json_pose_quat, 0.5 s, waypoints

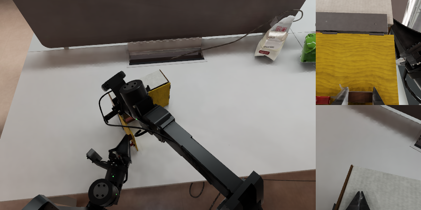R 541 112 170, 67 51 -54, 60 -80 0, 0. L 407 91 115, 96 -26 0, 1 2 100, 26. Camera 164 0 748, 51 -3 -86, -6 -100 0
{"right": {"position": [0.541, 0.112, 0.170], "rotation": [0.153, -0.832, -0.279, -0.455], "gripper": 0.000}, "left": {"position": [0.407, 0.091, 0.115], "rotation": [0.567, 0.557, 0.436, 0.422], "gripper": 0.026}}

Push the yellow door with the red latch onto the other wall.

{"right": {"position": [0.536, 0.111, 0.155], "rotation": [0.148, -0.841, -0.286, -0.434]}, "left": {"position": [0.417, 0.096, 0.113], "rotation": [0.569, 0.559, 0.433, 0.420], "gripper": 0.014}}
